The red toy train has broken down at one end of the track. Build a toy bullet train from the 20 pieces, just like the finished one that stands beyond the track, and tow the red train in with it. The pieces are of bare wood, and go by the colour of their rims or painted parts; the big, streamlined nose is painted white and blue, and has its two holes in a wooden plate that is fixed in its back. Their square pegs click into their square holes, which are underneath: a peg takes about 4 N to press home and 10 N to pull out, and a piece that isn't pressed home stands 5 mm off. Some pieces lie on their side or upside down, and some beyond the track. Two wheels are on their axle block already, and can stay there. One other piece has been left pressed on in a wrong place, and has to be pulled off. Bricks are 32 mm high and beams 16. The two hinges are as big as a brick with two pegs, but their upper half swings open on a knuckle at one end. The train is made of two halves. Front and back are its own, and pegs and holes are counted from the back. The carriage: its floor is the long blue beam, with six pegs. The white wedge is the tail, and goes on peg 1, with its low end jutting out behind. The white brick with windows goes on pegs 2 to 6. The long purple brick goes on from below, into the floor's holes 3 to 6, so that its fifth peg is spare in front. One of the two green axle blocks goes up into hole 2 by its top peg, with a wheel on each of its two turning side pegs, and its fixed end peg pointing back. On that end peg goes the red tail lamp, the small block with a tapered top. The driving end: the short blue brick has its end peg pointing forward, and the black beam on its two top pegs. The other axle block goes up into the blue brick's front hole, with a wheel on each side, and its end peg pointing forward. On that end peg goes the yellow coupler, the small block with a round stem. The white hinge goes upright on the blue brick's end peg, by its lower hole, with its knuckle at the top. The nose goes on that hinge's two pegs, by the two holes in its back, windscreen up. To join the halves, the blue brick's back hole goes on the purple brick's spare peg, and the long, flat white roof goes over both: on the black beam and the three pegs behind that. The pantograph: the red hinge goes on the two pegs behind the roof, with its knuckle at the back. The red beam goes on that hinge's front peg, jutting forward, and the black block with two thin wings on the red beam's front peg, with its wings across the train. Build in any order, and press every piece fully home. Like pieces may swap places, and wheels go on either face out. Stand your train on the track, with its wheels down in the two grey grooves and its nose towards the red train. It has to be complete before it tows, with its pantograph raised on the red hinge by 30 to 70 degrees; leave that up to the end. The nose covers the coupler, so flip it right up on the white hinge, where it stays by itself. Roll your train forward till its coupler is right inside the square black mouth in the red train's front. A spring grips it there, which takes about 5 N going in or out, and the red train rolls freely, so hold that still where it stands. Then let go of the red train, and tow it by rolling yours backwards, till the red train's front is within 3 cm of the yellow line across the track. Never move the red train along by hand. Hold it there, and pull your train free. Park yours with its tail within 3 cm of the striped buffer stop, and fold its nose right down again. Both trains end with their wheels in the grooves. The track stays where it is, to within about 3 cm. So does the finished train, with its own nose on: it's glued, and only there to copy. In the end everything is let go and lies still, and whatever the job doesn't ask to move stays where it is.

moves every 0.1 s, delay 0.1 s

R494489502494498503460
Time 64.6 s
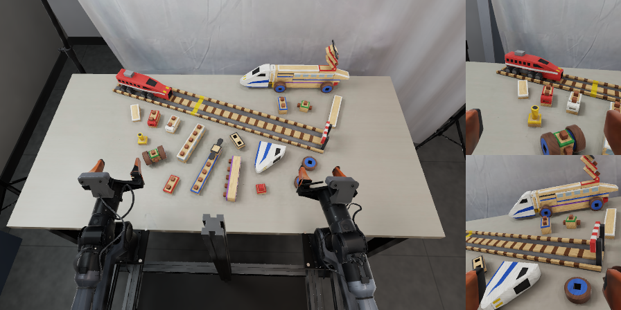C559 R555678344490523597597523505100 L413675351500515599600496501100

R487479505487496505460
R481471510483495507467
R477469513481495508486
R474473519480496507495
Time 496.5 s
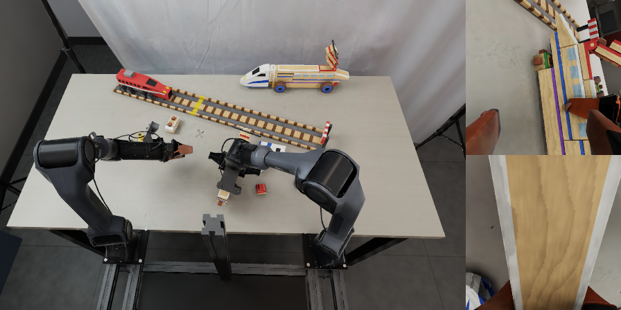C559 R492707360490595531406481529031 L456697371587545520549417472071

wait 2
R500501500500500498490
R499502501499501497490
R500503500498501494490
R502503499497501492490
R503503498497501490490
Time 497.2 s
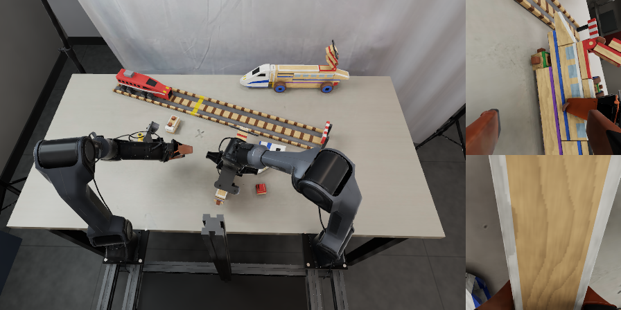C559 R491707361492595531406483530031 L456697371587545520549417472071

R504504498496501489490
R505504498496501488490
R506504497496500488490
R509511496496500491490
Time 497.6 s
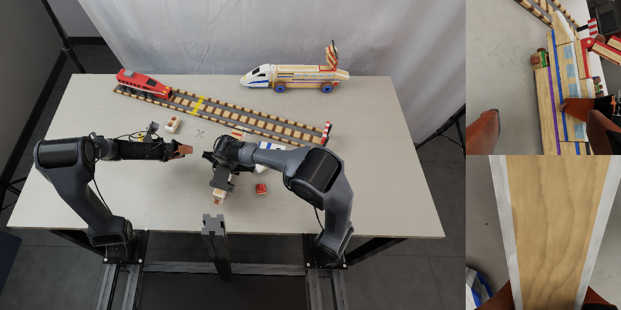C559 R489707361501596528405492530031 L456697371587545520549417472071

R510518495497501494490
R510519495497501497490
R510519495496500499490
R509517495495500497490
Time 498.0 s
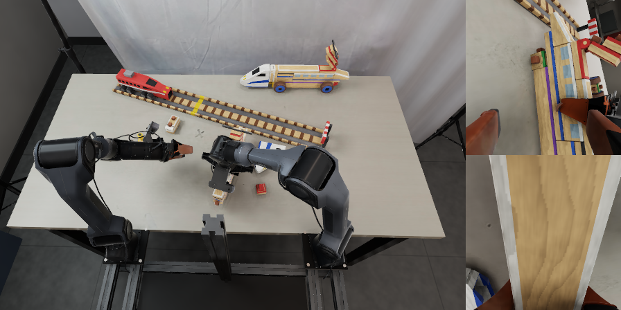C559 R490709361504596528405495531031 L456697371587545520549417472071

R509515495493500495490
R510524494494500492490
R511533493495501489490
R512533492498501492490
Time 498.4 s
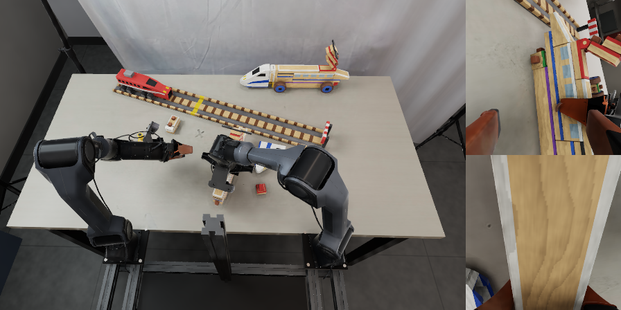C559 R490709361505596527405496531031 L456697371587545520549417472071

R512533492500501494490
R511518494498500497490
R508505495496499498490
R508500495495499498490
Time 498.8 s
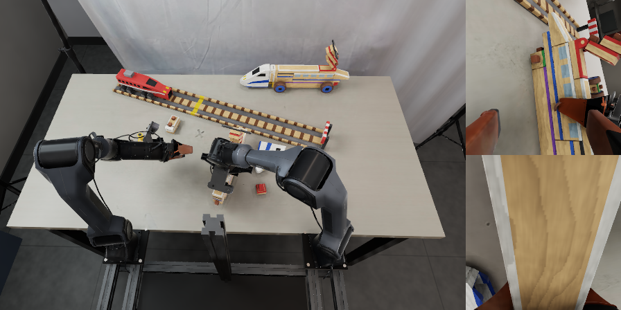C559 R490709361507595530405497531031 L456697371587545520549417472071

R507494496496499498490
R507496496496500498490
R506498496497501498490
R506500497498501498490
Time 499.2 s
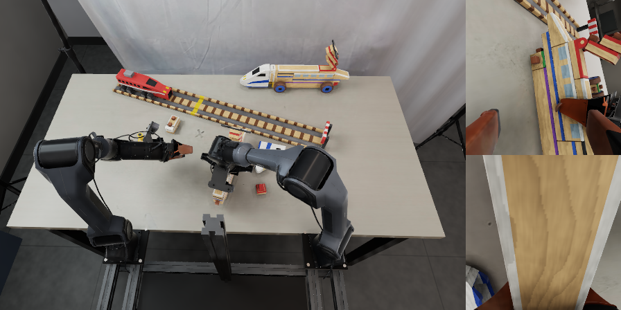C559 R490709361506596528404497529031 L456697371587545520549417472071

R507503497
R507502497
R507502497
R507502497498501498490
R507502497498501498490
R508502497498501498490
R508502497498501498490
R507502497498501498490
R506502498
R506502498
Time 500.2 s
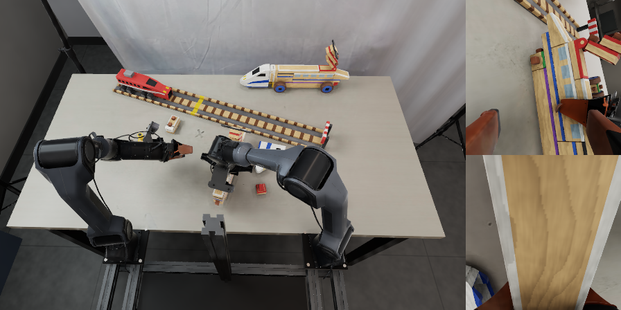C559 R490709361506596528404497529031 L456697371587545520549417472071

R505502498
R505502498
R504502498
R504502498
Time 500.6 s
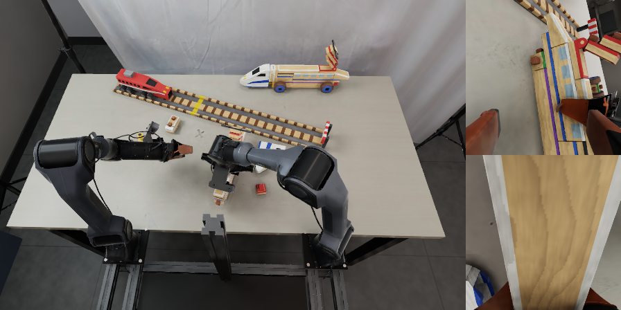C559 R490709361506596527404498529031 L456697371587545520549417472071

R503502499
R503502499
R502502499
R502502499
R502502499
R502501499
R502501499
R501501499
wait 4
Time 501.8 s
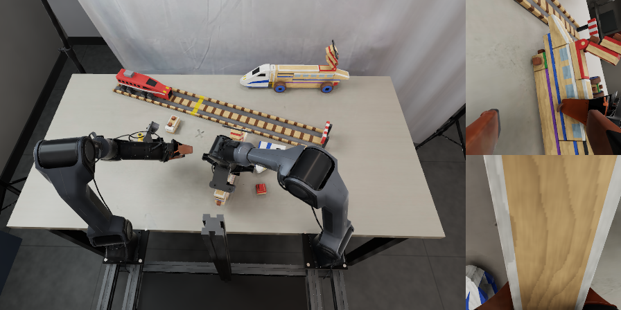C559 R491709361507596527405499530031 L456697371587545520549417472071

hold
R499489501
R499477503501499501490
R503467512503501503490
R502459524506503508490
R499455532509502510490
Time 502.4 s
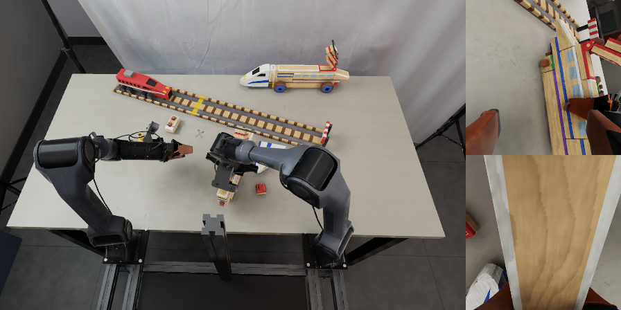C559 R495706360512597523406503535031 L456697371587545520549417472071

R501454536511503511490 L511499494497502502500
R504455536512503511490 L521498487494504504500
R507455537513504510490 L529498482492505506500
R501463530511501509490 L521500486493504506500
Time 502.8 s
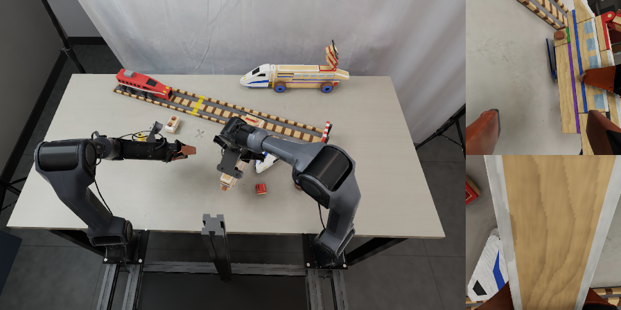C559 R501697368508596527410495544031 L460695369587546517549418472071

R503462530512501508490 L523500486494503507500
R507460533513502508490 L528498485495504508500
R511455537514503509490 L534497482494504508500
R506460531513501507490 L525499487495503506500
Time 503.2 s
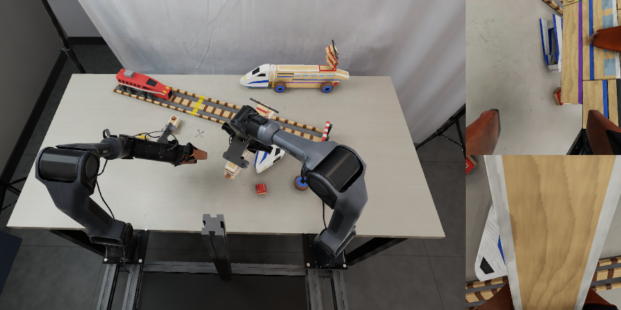C559 R506691374506595531415489551031 L469694363584553509553419475071

R509460530513501506490 L526499489496502506500
R513459531514502506490 L530498490498503506500
R518455534515503507490 L537497489498503506500
R511460530514501506490 L527498493498502505500
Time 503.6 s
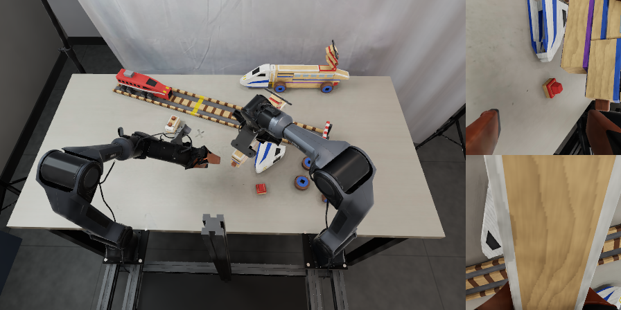C559 R514685380507594535420484558031 L479693358582558503557421475071

R513460528514501505490 L527499494499502504500
R517459528515502504490 L531500494500503504500
R523456530516504504490 L538500492500503504500
R516460527515502504490 L528503495499502504500
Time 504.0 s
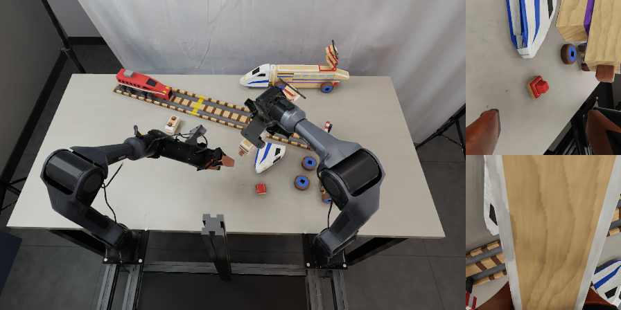C559 R522679385508592539426479564031 L490691355580560499558423473071

R519462525514502503490 L528505497500502503500
R523462524514503503490 L532507497501502503500
R529460525515505503490 L539508496502504503500
R520463522514502502490 L529506498
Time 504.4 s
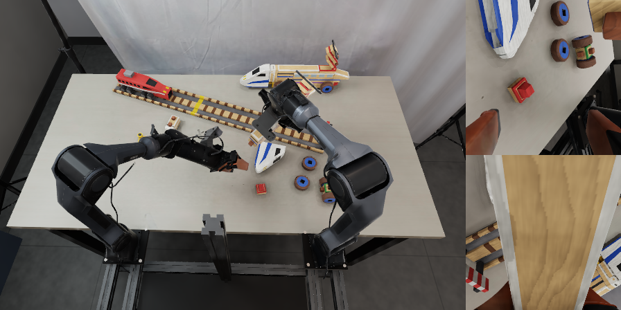C559 R532675389510590542433475570031 L500691352579562496558424469071

R522465519514502501490 L530506500501501501500
R527466518513503500490 L533507499501502501500
R535466518513505500490 L540508498502503501500
R526470516512502499490 L530507499
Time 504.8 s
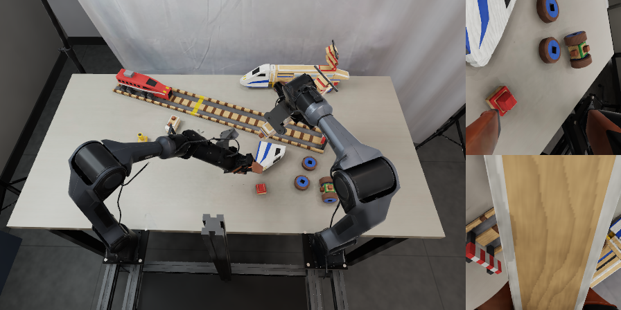C559 R542671391514588545440471575031 L511692350578562493556425465071

R527473512511502498490 L530508499502501500500
R531476509511503498490 L534509498503502500500
R538477508510505498490 L540509497504503499500
R528477510510502497490 L530507498503502499500
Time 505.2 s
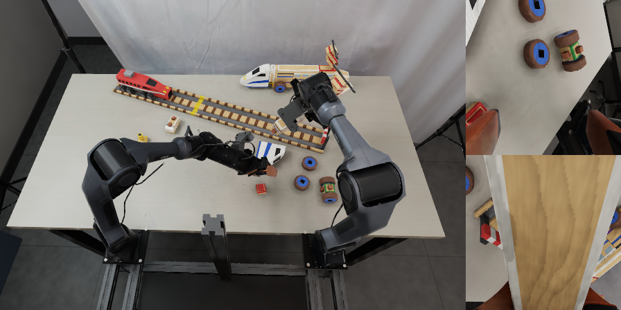C559 R553669390519588544448471580031 L522694349578562491554425461071

R527479508510502497490 L530507497504503499500
R530481504509503496490 L534507497504503499500
R537483501508505496490 L540508495505504498500
R527481506509502496490 L529507496504502499500
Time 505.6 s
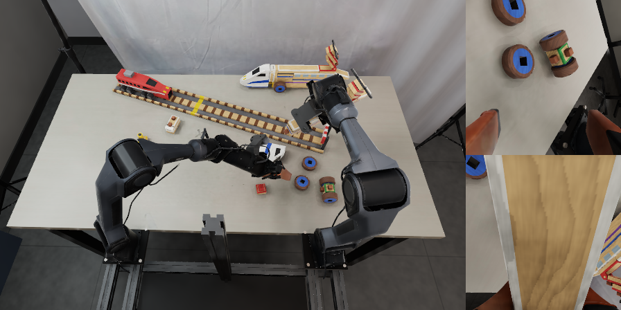C559 R564670387524588541456472585031 L533695346579560489550426456071

R526484503508502496490 L525506496504502499500
R528488500507503496490 L525505497504502498500
R534491496506504496490 L529505496504502498500
R526487502507502496490 L522505497503501499500
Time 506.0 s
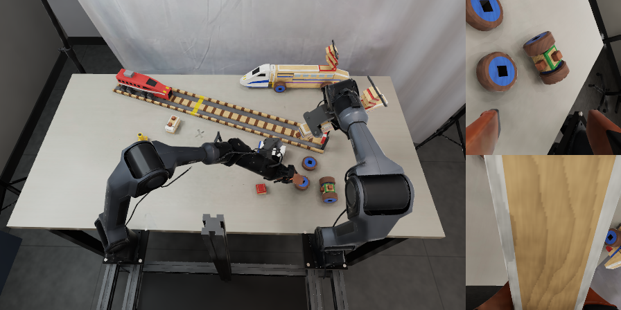C559 R572672383528589537463475589031 L540696344580559488547426452071

R525489500507501496490 L512505499
R526492497506502496490 L505504502
R530496493504503495490 L502504503
R522492500505501495490 L502504502
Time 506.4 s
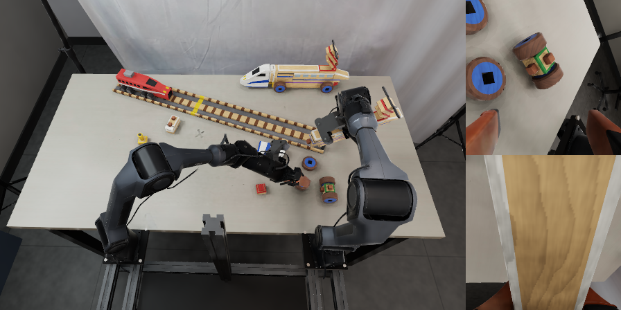C559 R583676375532590529473479594031 L545697343581558487545426450071

R521493498505500495490 L502504503
R523496494504501496490 L502503502
R527500489503503496490 L502502500
R521496497504501496490
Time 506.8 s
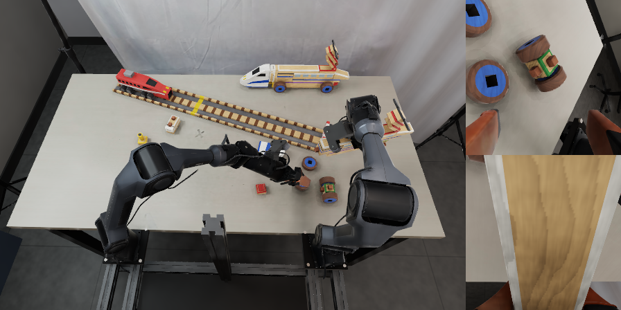C559 R589680367534592521482485597031 L546698344581558489546427449071

R519497496504500496490
R520499493503501496490
R523504487501502496490
R519500495502500496490
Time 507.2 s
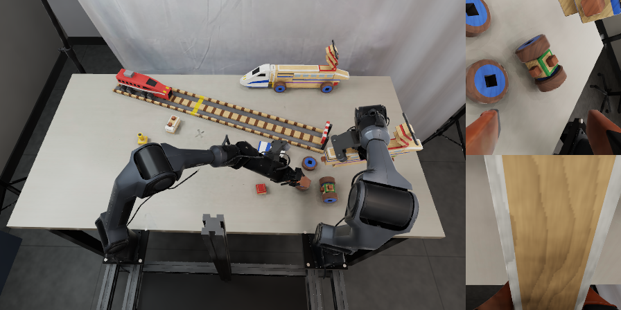C559 R595685359534593512490490599031 L546698343580558489546427449071

R518501494502500496490
R518503491501500496490
R519507486500501497490
R516502493501499496490
